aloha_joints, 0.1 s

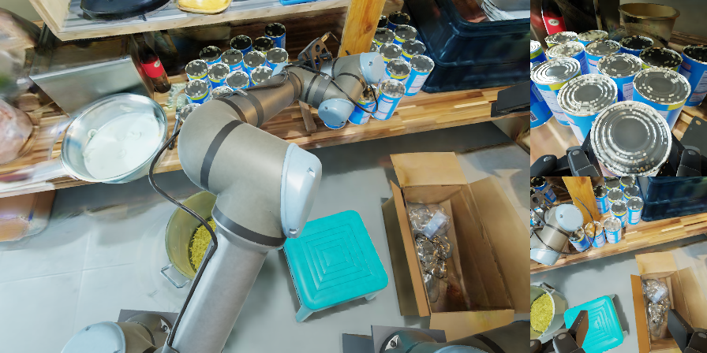R joints -73 -55 -112 -78 84 16, 376 -359 415, 45 1 -89, -2 -100 -2, 87. L joints -117 -148 -60 -53 145 -78, 779 0 87, 48 69 -54, 82 -57 -1, 74. Camera 80 -4 763, 45 6 -89, 6 -100 -4
[-2.044, -2.585, -1.044, -0.925, 2.535, -1.362, 0.85, -1.273, -0.965, -1.954, -1.360, 1.463, 0.283, 1.00]

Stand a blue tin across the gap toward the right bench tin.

[-2.056, -2.548, -1.088, -0.933, 2.535, -1.381, 0.60, -1.273, -0.965, -1.954, -1.360, 1.463, 0.283, 1.00]
